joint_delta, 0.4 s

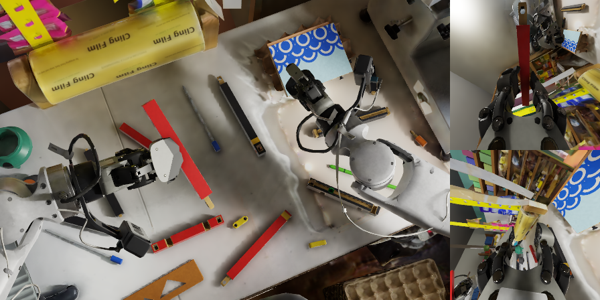R joints -55 -18 55 -118 59 16 -24, 556 -295 178, 98 16 -13, -7 -32 -94, 42. L joints 124 55 -130 -93 80 37 44, 431 -9 362, -1 -99 -14, 49 11 -86, 19. Camera 200 2 1063, 28 -12 -95, -39 -92 0

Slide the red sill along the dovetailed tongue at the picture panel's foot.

R584499336525658429305501 L500500500500500500500485
